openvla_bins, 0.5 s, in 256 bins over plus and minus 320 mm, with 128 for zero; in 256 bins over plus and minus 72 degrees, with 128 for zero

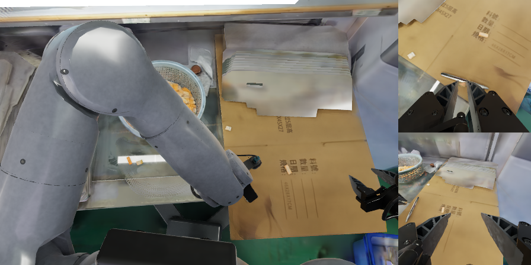R 400 103 656, -19 -41 89, 96 -26 8, 59. L 116 126 765, 28 12 95, 58 77 -27, 15. Camera 824, 0 -33 -94

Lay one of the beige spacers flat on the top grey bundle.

128 128 128 128 128 128 185 74 106 115 128 128 128 24
